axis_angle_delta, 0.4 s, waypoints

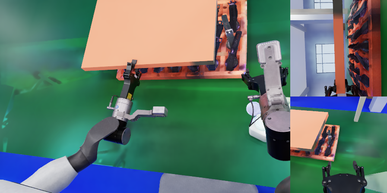R 470 -235 179, 82 10 -57, 13 -99 2, 71. L 534 180 124, 99 -14 0, 0 0 -100, 26. Camera 147 -204 863, 31 39 -87, 14 -92 -36

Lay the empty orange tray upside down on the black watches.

left position: 0.0 -6.0 -1.2; rotation: -0.30 -0.84 -0.45 0.1; gripper: 0.0
